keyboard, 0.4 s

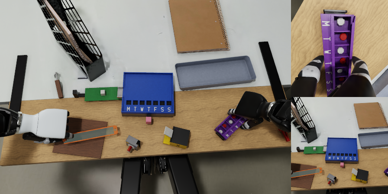R 305 879 329, -11 99 12, -66 -16 73, 50, tips 10 34 210, 15 98 204, -3 54 137, -25 64 135, -47 75 135. L -256 842 250, 18 97 -17, 97 -15 17, 12, tips 9 60 193, 17 126 183, 25 88 133, 47 95 126, 69 106 120. Camera 891, 0 91 42, 100 0 0

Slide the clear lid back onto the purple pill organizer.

R> x15 L> d25 r25 s5 q3 x12
